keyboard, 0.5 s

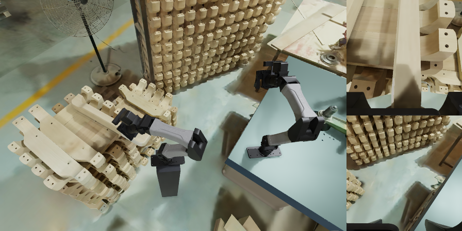R 536 876 775, -4 67 74, 100 -1 7, 74. L -233 958 487, -60 74 30, 46 1 89, 38. Camera 1109, 1 84 54, 100 -1 0

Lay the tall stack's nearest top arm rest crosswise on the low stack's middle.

L> f1 x38
